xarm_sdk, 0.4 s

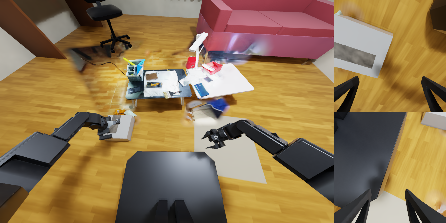R 335 -206 109, -20 61 -76, 95 30 -1, 53. L 425 424 59, 0 1 -100, -94 -33 -1, 99. Base. Camera 218 26 698, 50 0 -87, 0 -100 0
right.set_servo_cartesian([334.9, -205.8, 109.0, -179.5, -40.2, 107.3])
right.set_gripper_position(447)
left.set_servo_cartesian([425.0, 423.8, 58.8, -179.6, 0.4, -70.8])
left.set_gripper_position(845)
base.move(0.0, 0.0, 0.0)

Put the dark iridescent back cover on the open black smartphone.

right.set_servo_cartesian([334.8, -205.8, 108.9, -179.4, -40.2, 107.3])
right.set_gripper_position(453)
left.set_servo_cartesian([425.0, 423.6, 58.8, -179.5, 0.3, -70.9])
base.move(19.6, -4.3, 0.0)
